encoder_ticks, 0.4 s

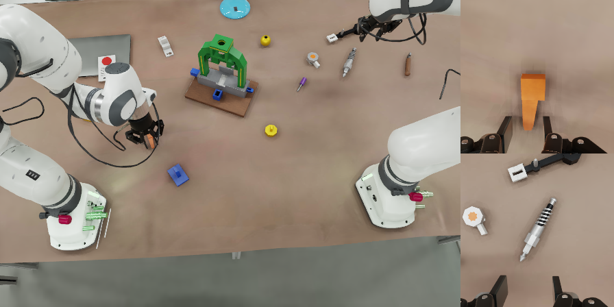R joints 7 -12 -5 -144 -4 139 3, 475 -519 219, 12 -4 -99, 0 -100 4, 51. L joints -31 6 -16 -163 -24 161 -43, 211 286 21, -19 -5 -98, 33 -94 -1, 35. Camera -315 14 1057, 41 -2 -91, -6 -100 -1
2125,1912,1988,407,1998,3634,2083,51,1699,2113,1867,192,1772,3879,1561,35

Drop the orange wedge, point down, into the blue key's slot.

2125,1912,1988,407,1998,3634,2083,50,1698,2122,1867,195,1772,3884,1566,0
